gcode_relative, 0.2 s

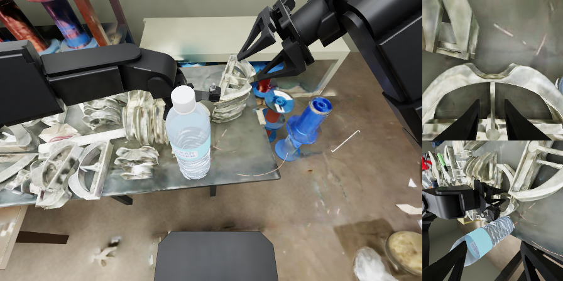R 529 -55 213, -4 70 -71, 3 -71 -71, 65. L 525 81 31, -1 -28 -96, -100 3 0, 29. Base. Camera 219 25 456, 50 0 -87, 1 -100 0

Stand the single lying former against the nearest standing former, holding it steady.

T1 G91 G1 X0.0 Y0.0 Z0.0 A0.0 B0.0 C0.0 S66.2
T2 G91 G1 X0.0 Y0.0 Z0.0 A0.0 B0.0 C0.0 S30.5
